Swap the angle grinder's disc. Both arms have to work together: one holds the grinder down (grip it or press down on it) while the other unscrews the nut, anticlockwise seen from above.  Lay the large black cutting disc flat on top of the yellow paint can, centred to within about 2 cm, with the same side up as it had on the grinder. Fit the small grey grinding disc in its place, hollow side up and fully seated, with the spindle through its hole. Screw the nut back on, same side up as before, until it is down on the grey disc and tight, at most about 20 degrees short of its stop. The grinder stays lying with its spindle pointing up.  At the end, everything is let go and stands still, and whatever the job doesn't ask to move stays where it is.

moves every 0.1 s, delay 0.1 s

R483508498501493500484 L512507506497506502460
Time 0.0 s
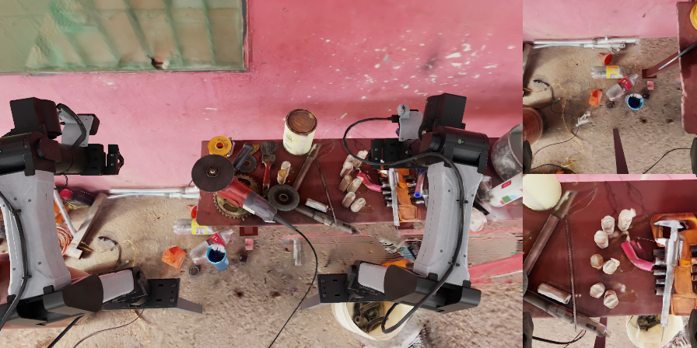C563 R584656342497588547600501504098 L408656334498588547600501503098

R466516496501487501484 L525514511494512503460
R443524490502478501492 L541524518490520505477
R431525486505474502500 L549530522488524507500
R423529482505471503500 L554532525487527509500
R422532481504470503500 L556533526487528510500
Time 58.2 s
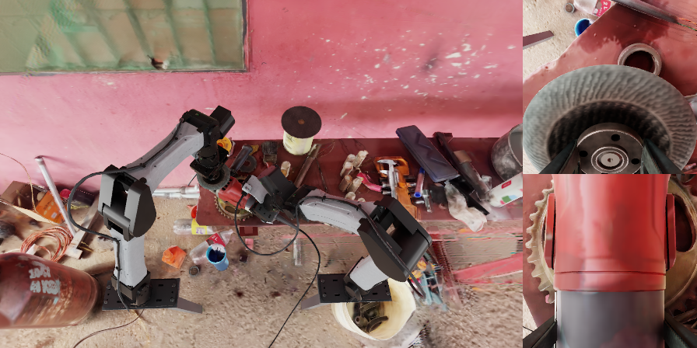C563 R501720333450583526547501588056 L468706353496600501560501580039

R500502500 L499505500499530502490
R500502500 L499505500498532503490
R500502500 L499506500498533503490
R500502500 L499505500499534503490
R500502500 L499505500499534503490
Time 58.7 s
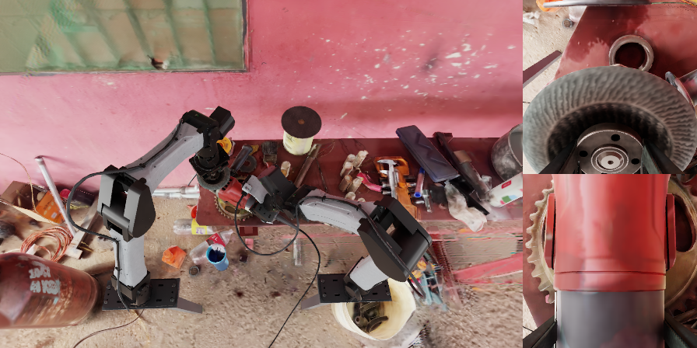C563 R501720333450583526547501588056 L468706353496600502584502555039

R500502500 L498505500498536503490
R500502500 L498504500498539503490
R500502500 L498503500499546504490
R500502500 L499503499499553504490
R500502500 L498503499498562504490
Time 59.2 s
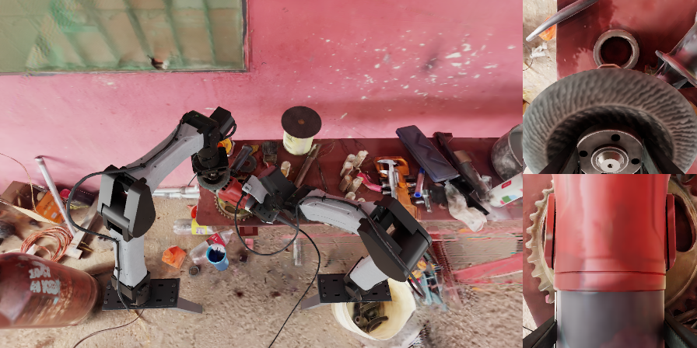C563 R501720333450583526547501588056 L468707353497600503599503511039

R500502500 L498502499498569505490
R500502500 L498501499499573505490
R500502500 L498501499499574505490
R500502500 L497501499499568504490
R500502500 L497501499499563504490
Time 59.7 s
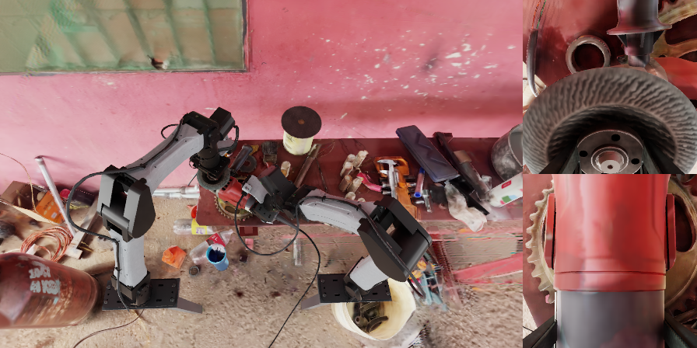C563 R501720333450583526547501588056 L468707353498600504576505435039

R500502500 L498501499499544503490
R500502500 L498501499499528503490
R500502500 L498501499499518502490
R500502500 L498501499499518502490
R500502500 L498501499499518502490
R500502500 L498501499499518502490
R500502500 L498501499499518502490
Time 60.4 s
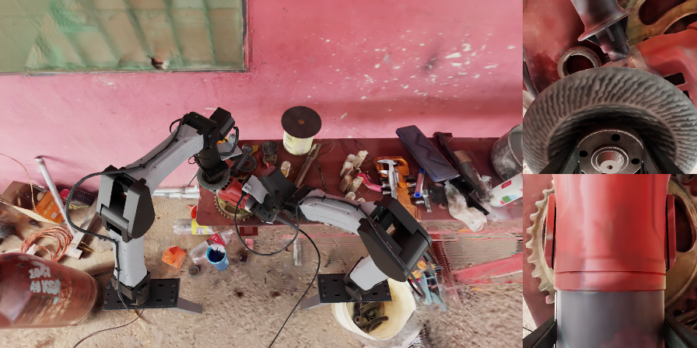C563 R501720333450582526547501588056 L468707353498600505560505420039

R501502500 L499501499499517502490
R501502500 L499501499499517502490
R501502500 L498501500500516502490
R501502500 L499501500500515502490
R501502500 L499501499499514502490
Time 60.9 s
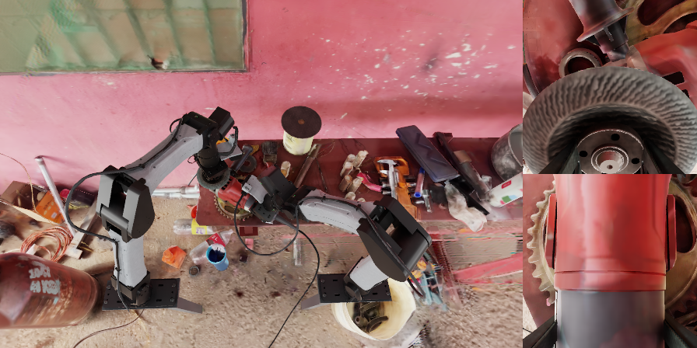C563 R500720333449582526547501588056 L468707353499600505557505418039

R502502500 L499501499499513502490
R502502500 L499501499500511502490
R502502500 L499501500500509502490
R502502500 L499501499500506501490
R502502500 L499501500500504501490
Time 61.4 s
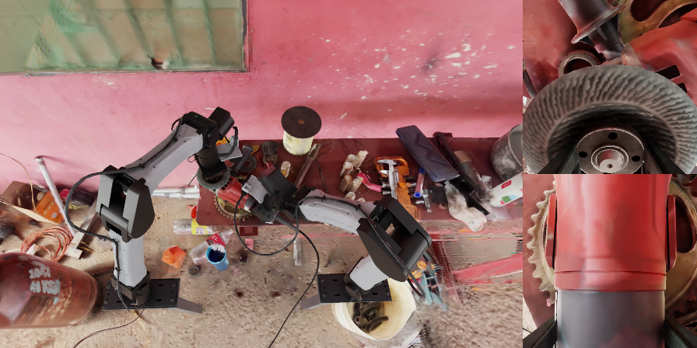C563 R500720333449582526547502588056 L468707353499600505549505413039

R502502500 L499501500500503501490
R501501500
R501501500
R501501500500499499527 L500500500500501501514
R501501500500499499527 L500500500500500500509
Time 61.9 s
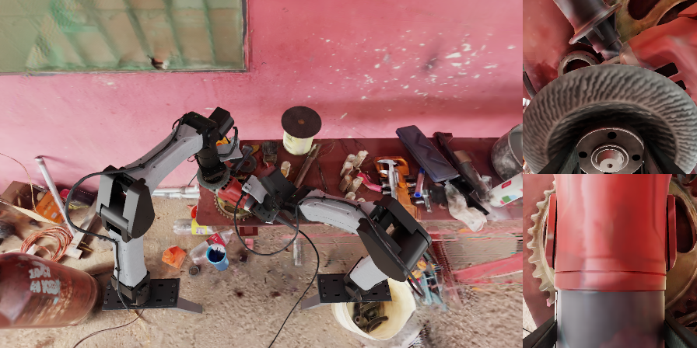C563 R500720333449582526547501588059 L468707353498600505546505411040

R501493500500500500522 L500494500500499500509
R497479501500502502500 L502489501500488497500
R497464502501503504500 L504476501500484496500
R496451504502503506500 L507466503501482494500
R499442504504504508500 L512461509504481492500
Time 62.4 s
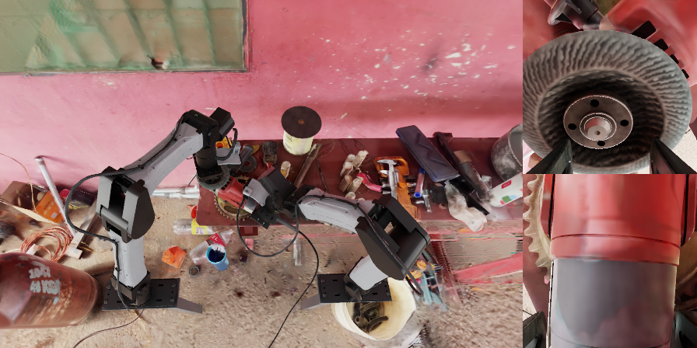C563 R505722330456588520544502590081 L465701350492600503531505405049

R498436506505504510500 L513463509504481492500
R500437504506503510500 L512477508503481492500
R501442503505503510500 L512491508502481493500
R496454504505503510500 L511500506501481493500
R491463506504503510500 L511500506501481493500
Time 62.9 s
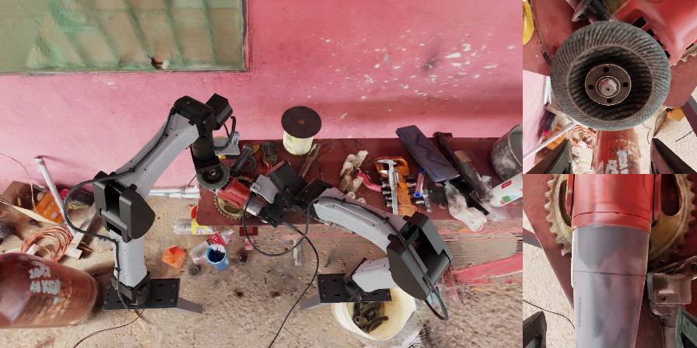C563 R510709328456587522545501589081 L466692351493600505531507405049

R489470506504502509500 L511500506500481493500
R489471506503502509500 L511500505500481493500
R489471506503503508500 L509500505500481494500
R489471506503503509500 L507500502500482495500
R491475504503503508500 L506500501500484496500
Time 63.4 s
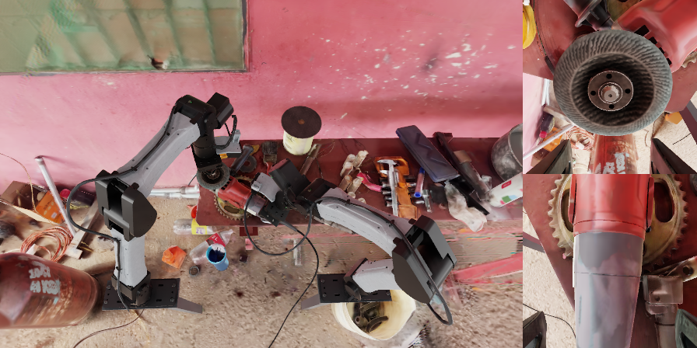C563 R509706329453585524545500589081 L467692352495600505535506406049

R494485501501502505500 L504500500500486497500
R496494501500502502500 L502500501500487498500
R498498500 L501500501501490499500
L500500501501492499500
L500500501500494500500
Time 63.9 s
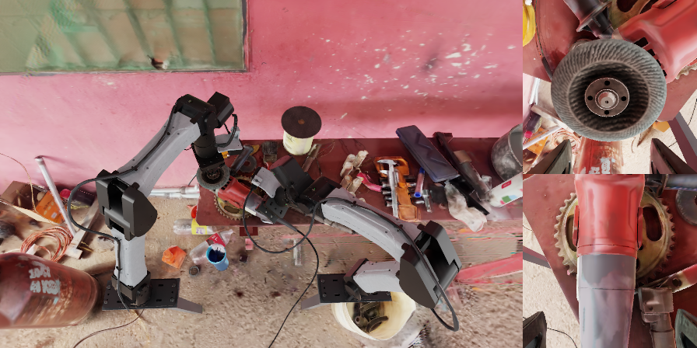C563 R508702330450583526547501588081 L468692352497600505544505410049

L499500499500497500500
hold
hold
hold
hold
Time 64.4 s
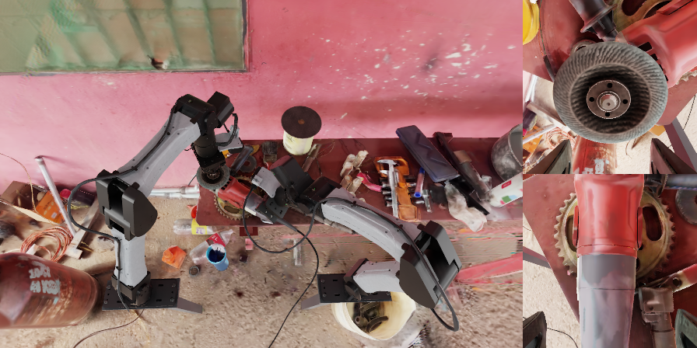C563 R508702330450583526547501588081 L468692352498600505547505412049

hold
hold
hold
hold
hold
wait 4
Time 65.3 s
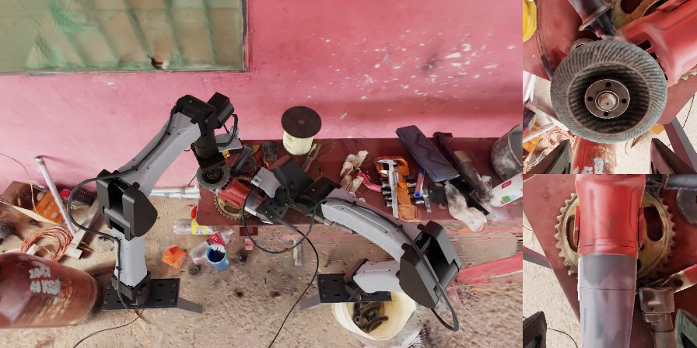C563 R508702330450583526547501588081 L468692352497600504547505412049

done
